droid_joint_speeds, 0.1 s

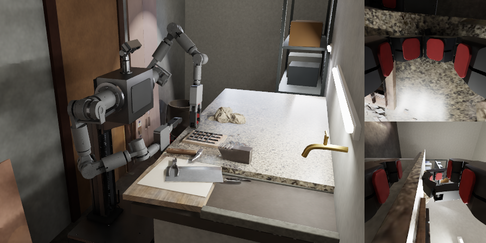R joints 94 -94 46 98 75 -43 19, 234 204 12, 7 100 -1, 0 1 100, 106. L joints 122 -73 -97 -102 12 -47 -10, 315 284 -9, 2 -16 -99, -4 99 -16, 1. Camera 936 -1679 798, -32 88 -34, 94 34 0

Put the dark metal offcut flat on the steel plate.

[0.00, 0.00, 0.00, 0.00, 0.00, 0.00, 0.00, 0.00, -0.07, 0.01, 0.02, -0.11, 0.01, 0.03, -0.02, 1.00]
